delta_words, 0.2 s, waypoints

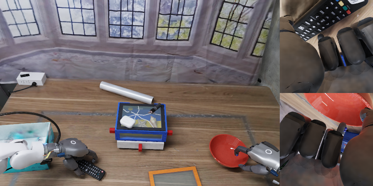R 420 831 499, -28 87 39, 24 46 -85, 31, tips -49 -140 236, -45 -181 236, -17 -140 136, 2 -141 135, 18 -144 125. L -192 899 495, 15 98 -9, 49 0 87, 56, tips -66 132 230, -65 198 229, -28 144 137, -6 148 132, 11 152 128. Camera 918, 2 69 72, 100 -3 0

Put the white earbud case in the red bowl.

R left 30 up 10 away 10 tipaway 0 open 3t500500500i500500500 L up 25 tipaway 1 open 2t500500500i500500500
